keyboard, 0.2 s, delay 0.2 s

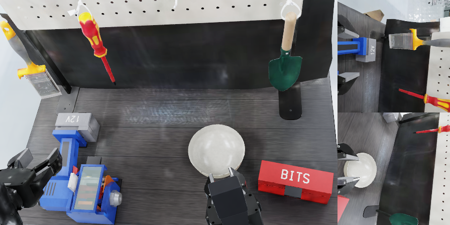R -36 705 275, -18 44 88, 97 -4 22, 31. L -395 684 349, 15 47 87, 99 -10 -11, 63. Camera 856, -16 84 52, 98 19 0

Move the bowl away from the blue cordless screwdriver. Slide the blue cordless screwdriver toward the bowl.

R> a10 f10 w9 k5 q3 l4 x2 L> f16 w5 k8 q1 j1 x1
